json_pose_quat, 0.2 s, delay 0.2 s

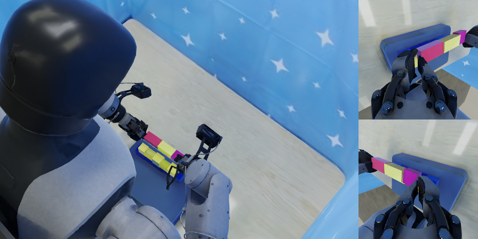R 297 -69 138, 24 58 -78, 27 -81 -52, 0. L 278 80 134, 28 -53 -80, -6 -84 54, 0. Camera -100 -433 1369, 35 33 -88, 69 -72 0
{"right": {"position": [0.297, -0.069, 0.138], "rotation": [0.294, -0.938, -0.096, -0.158], "gripper": 0.000}, "left": {"position": [0.278, 0.080, 0.134], "rotation": [0.284, 0.948, 0.013, 0.145], "gripper": 0.000}}

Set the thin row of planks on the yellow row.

{"right": {"position": [0.267, -0.063, 0.138], "rotation": [0.302, -0.936, -0.102, -0.151]}, "left": {"position": [0.251, 0.075, 0.137], "rotation": [0.294, 0.946, 0.010, 0.139]}}
